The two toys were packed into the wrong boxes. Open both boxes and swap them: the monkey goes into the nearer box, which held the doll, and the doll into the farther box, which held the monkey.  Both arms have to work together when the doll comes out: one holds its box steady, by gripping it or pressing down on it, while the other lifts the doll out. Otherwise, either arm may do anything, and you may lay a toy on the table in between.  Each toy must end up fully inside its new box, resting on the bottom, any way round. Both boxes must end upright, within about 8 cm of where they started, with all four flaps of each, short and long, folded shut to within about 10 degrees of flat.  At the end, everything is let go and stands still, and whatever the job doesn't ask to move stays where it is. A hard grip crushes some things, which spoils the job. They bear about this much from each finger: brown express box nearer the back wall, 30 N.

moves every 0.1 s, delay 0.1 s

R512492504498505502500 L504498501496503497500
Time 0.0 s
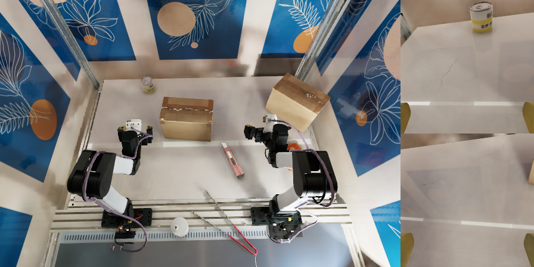C560 R563725392474541587596522519093 L422724390487536592599515508093

R525484507495511504500 L507496502492506494500
R533476511494515505500 L510492503491508491500
R535464515495517506500 L510478507492509490500
R534463514493517506500 L511474507491510489500
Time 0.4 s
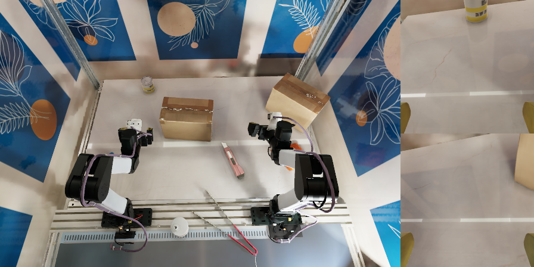C560 R569722394479545587596525510093 L423725389492545589599511503093

R532468510490517506500 L510475505489511490500
R539467510487520507500 L512472505486513489500
R545463510485522508500 L514468504483515489500
R546464508486522508500 L516470503482515489500
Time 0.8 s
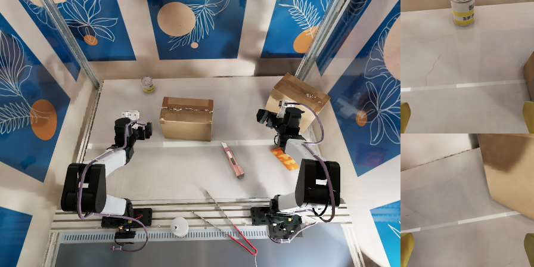C560 R579710400490549587595531493093 L425718393504554584600502494093

R544471503487520508500 L517475500483514489500
R539483498485518508500 L518485496482513490500
R539491497484517508500 L519489495482512489500
R540490498486516508500 L519489498482510489500
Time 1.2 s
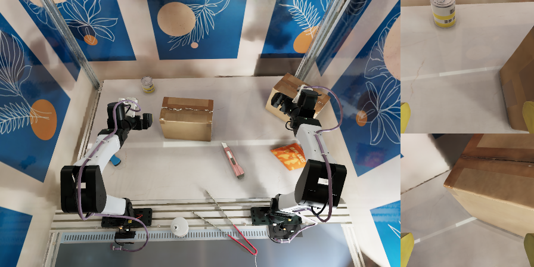C560 R592696404503555583590536474093 L428709396519563575598490484093

R541487498488516507500 L520488498482509488500
R529493496490512505500 L515490497487507490500
R530494497491512505500 L519490496487507490500
R534497497491512506500 L524490496486507489500
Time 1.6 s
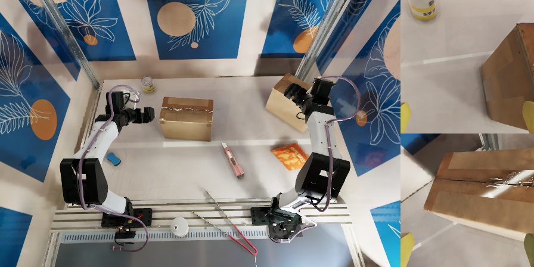C560 R603690405510562578583538459093 L433705397530570564595479478093

R544493500491515506500 L529484500485507488500
R534495499494512504500 L524486499489506490500
R530493501494510504500 L524487495489506490500
R531493503494509505500 L523488493487505489500
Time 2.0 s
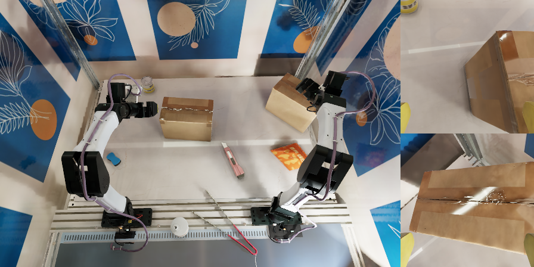C560 R614687406516566573576539448093 L438702399539574555592469477093

R540487509495510505500 L524485496486505488500
R534491505496509504500 L522486496489505489500
R517499499496505504500 L525484494486505487500
R503505496495502503500 L528481493482506484500
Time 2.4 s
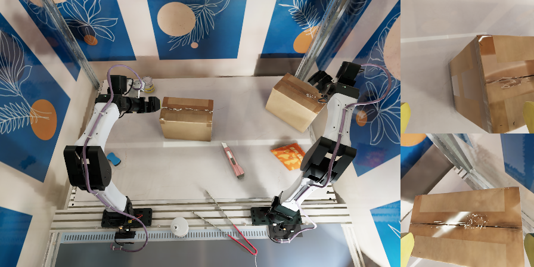C560 R625682409520568571570540441093 L443698399546575547589459478093

R500505497496501503500 L532475495479506481500
R500503500498501502500 L533474491478507480500
R501501500 L525483485481505484500
L524485482481505485500
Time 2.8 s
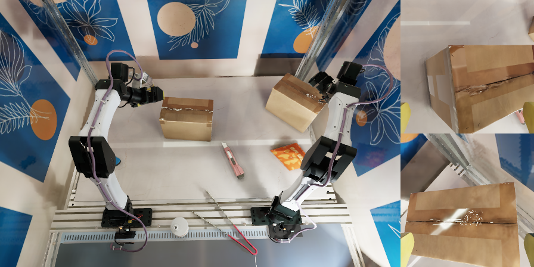C560 R625683408520570568569539440093 L450691402558573535581445481093

L523486482481505485500
L523483487482505485500
L520485490484504486500
L516487491486504488500
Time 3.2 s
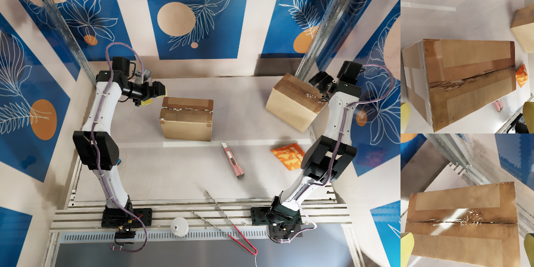C560 R625683408519571568569540439093 L455687401567570524574434487093

L514488492488503490500
L512489493489503491500
L511490493490503492500
L510490494490503492500
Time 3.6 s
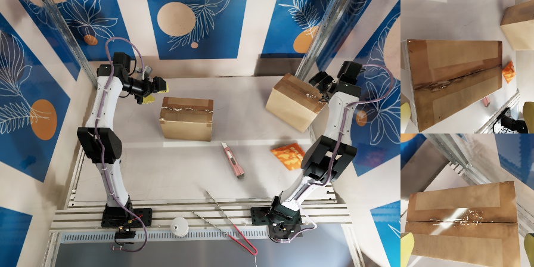C560 R625683408519571568568540439093 L457684403572567519569429490093

L510492494490503492500
L508494492492502493500
L507496490492502494500
L506496490494502495500
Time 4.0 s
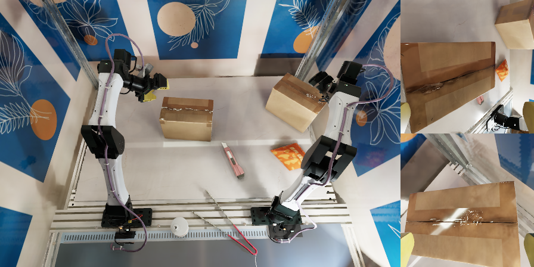C560 R625683408519571568568540439093 L458683404574565516567426492093

L506496491494502495500
L505497493495501496500
L505497493496501496500
L504498494497501497500
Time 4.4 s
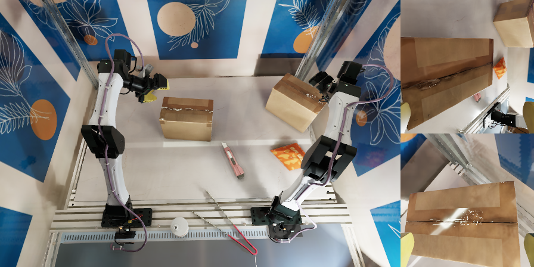C560 R625683408519571568568540439093 L459682403575565514566425494093

L503499496497501497500
L502499497
hold
hold
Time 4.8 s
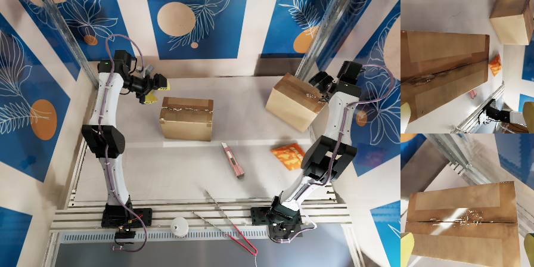C560 R625683408519571568568540439093 L460682401577563511563423496093

hold
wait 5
R505514502494499499500 L498514507501501501500
R509528503489497498500 L496528513502502501500
R511539503485496498500 L495539517502503501500
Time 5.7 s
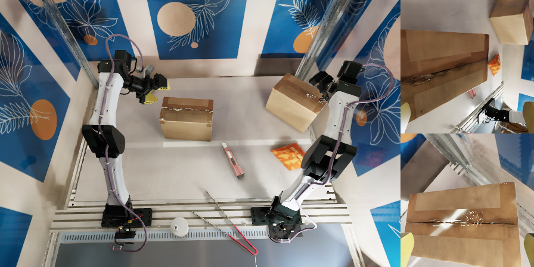C560 R626684409519572567569539439093 L460682401577563511563423496093

R512548501481496498500 L495547517502503501500
R513547501480496497500 L495547517503503501500
R512536500484497497500 L494536514505502501500
R506537501489497497500 L494528511507501500500
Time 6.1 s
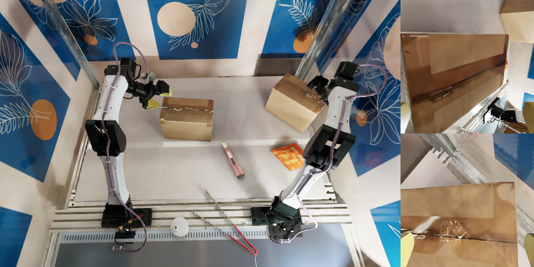C560 R630698413517581557570530436093 L460695404577563506564423498093

R501539502494498497500 L494524508509501500500
R500530501496498497500 L495516506508501500500
R493517506502499503500 L503501504509500501500
R488499511509499509500 L511491503510500501500
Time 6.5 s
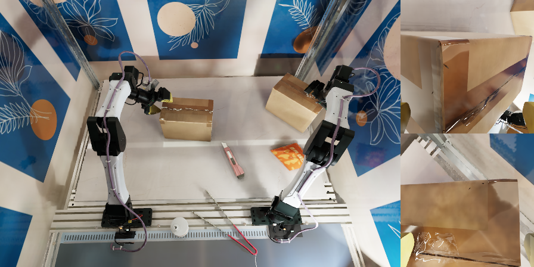C560 R631706413517584552571527435093 L459706404577564505564423499093

R485493513514499513500 L512484497507500501500
R483493513515498516500 L510472494506500502500
R482487508512498514500 L507464495506499502500
R481478504508497510500 L504462497507498502500
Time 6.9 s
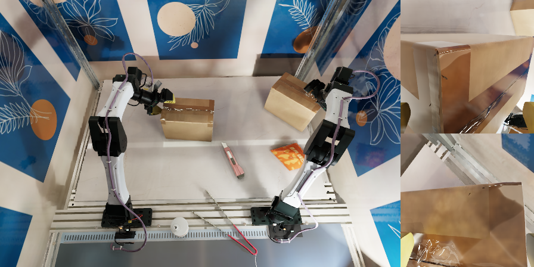C560 R630707417511580559568537437093 L462707404577564505564423498093

R479477504505497506500 L505464498505498502500
R478476505503497504500 L506467498504499503500
R479474506502497503500 L507467498503499503500
R480476507501497503500 L507470498
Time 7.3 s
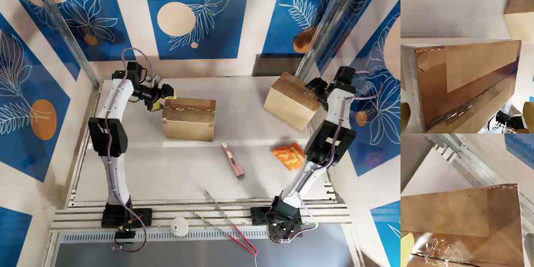C560 R630704417508579561565542437093 L464700406577564508564423496093

R482479507500497503500 L506477498503502504500
R484485507498498503500 L506483500505505505500
R484491507496494500500 L505495500508508509500
R485495507495490497500 L504504498511512512500
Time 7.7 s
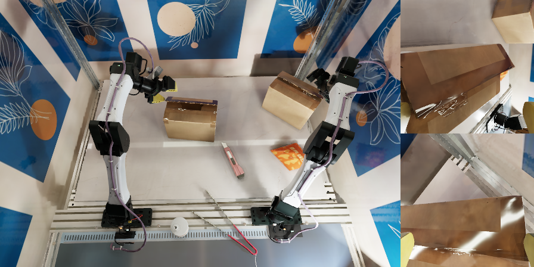C560 R628693421509575565567544440093 L466689407576564511565425489093

R485498505494485493494 L503501497516513514493
R485500504494481488494 L502494499521513514493
R484499504496478484494 L501497499523514515494
R484496505498477482500 L501499498524515516500
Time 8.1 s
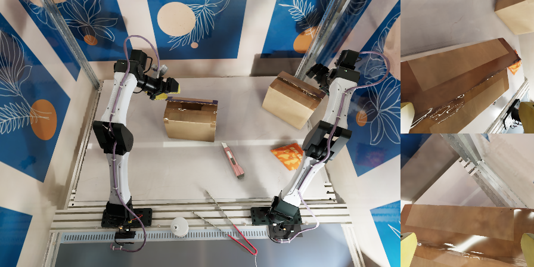C560 R626689425507575565576538447088 L469690407572569510569433472086

R484497503498477480500 L501497497525516517500
R485497501499477480500 L501490497527516516500
R485496499499477479495 L502482498529516515500
R485495498500477478495 L502479498530515515500
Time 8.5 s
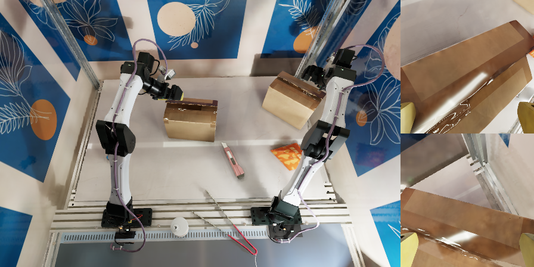C560 R623690426505576565590525464085 L471694405564576509570447453084

R484488497501477477495 L502479499530515515495
R484480496503477477500 L502481499530515515495
R485476496505477476500 L502482501530515515495
R485478495505477476500 L502483501530515515500
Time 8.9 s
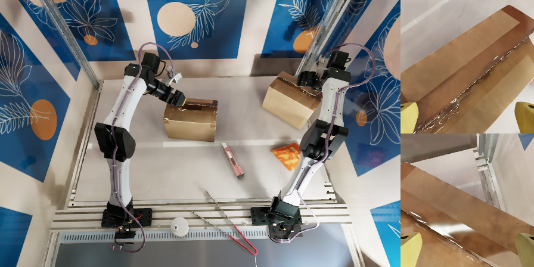C560 R620692426504577564598508483079 L474693403557581514566465434079

R485481496504477477500 L502482502530515515500
R485482497504477477500 L502481502530515515500
R485484497503477477500 L502480503530515515500
R485485495503477476500 L502480503530515514500
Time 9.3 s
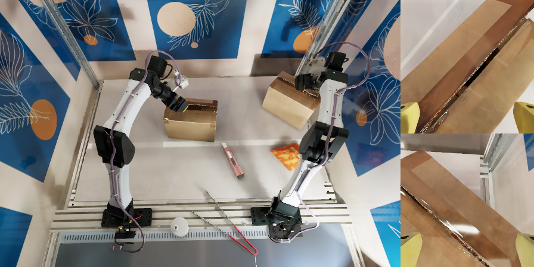C560 R617691426505575565599490504079 L476693400549585520557486419078

R485483496504477476495 L501479503529514514500
R485483496504478476495 L501479503529514515500
R485483497504478477500 L501478503530514515500
R485484497504478477500 L501479503530514515495
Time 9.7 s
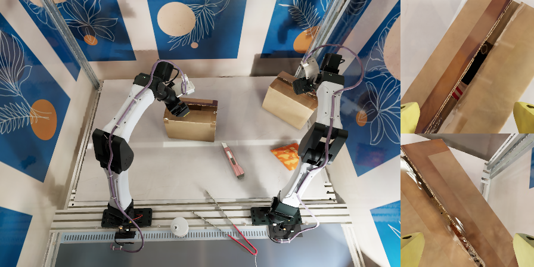C560 R614690425505575566593472524075 L479693398543586528543508410078

R486485496504478477500 L499479503530514515495
R486486496503478476500 L499478505530513514500
R486485497504478476500 L498478506530513515500
R485485497504478476500 L499477506529513515500
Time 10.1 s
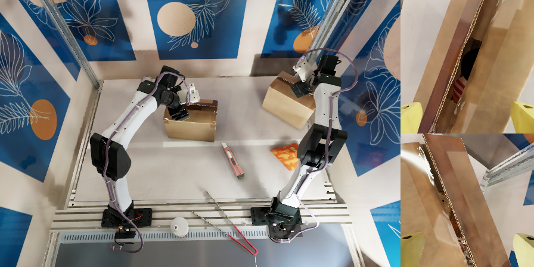C560 R611690425505574567580456542075 L481693396537586536525528407073

R488490495502480478500 L499477507529512515500
R492494493501482480500 L498477507529512514500
R495494493501487485500 L496477508524508510500
R495492494501491489500 L496477507521505507500
